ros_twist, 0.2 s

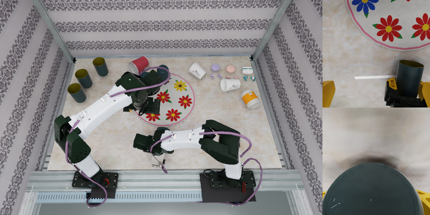R 169 10 25, 44 -7 -90, 15 99 0, 72. L 258 87 209, 25 2 -97, -7 -100 -4, 92. Camera -162 -1 955, 50 1 -87, 0 -100 -1

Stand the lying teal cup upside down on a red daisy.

right_twist: {linear: {x: 0.001, y: 0.002, z: 0.086}, angular: {x: 0.00, y: 0.00, z: -0.01}}
right_gripper: {position: 0.059}
left_twist: {linear: {x: 0.000, y: 0.000, z: 0.000}, angular: {x: 0.00, y: 0.00, z: 0.00}}
left_gripper: {position: 0.093}
